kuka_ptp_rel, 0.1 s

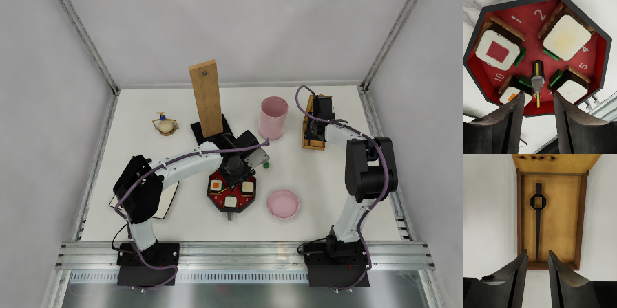R joints 4 107 66 -12 7 8, 439 -286 57, 62 -9 -78, -13 -99 1, 21. L joints -52 105 81 -53 0 7, 224 29 97, 11 -17 -98, -85 -52 0, 32. Camera -160 2 970, 49 3 -87, 0 -100 -3

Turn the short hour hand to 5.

R: GRIP(20.5)
L: PTP_REL {A1 -0.07, A2 0.04, A3 -0.78, A4 0.73, A5 -0.13, A6 0.02}
L: GRIP(32.0)
